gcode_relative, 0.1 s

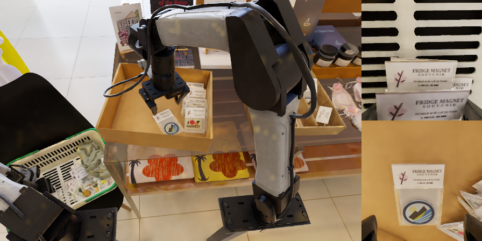R 300 -8 72, -5 -2 -100, 43 -90 0, 76. L 204 495 -348, 13 -2 -99, 41 -91 7, 65. Camera -94 8 572, 56 -9 -82, -10 -99 4

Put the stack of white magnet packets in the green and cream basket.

T1 G91 G1 X1.6 Y2.3 Z-11.7 A-0.5 B0.5 C0.1 S77.2
T2 G91 G1 X0.0 Y0.0 Z0.0 A0.0 B0.0 C0.0 S75.7
